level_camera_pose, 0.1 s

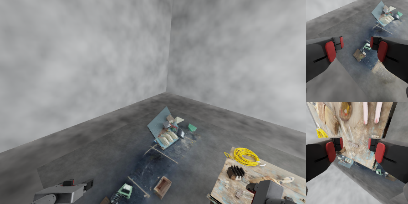R 538 769 453, 27 81 53, -56 57 -59, 106. L -439 832 580, -4 67 74, 100 3 3, 106. Base. Camera 824, 1 40 92, 100 -3 0
R634692363527581553444557441106 L390708395496567574600503503106 B500500500

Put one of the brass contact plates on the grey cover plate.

hold
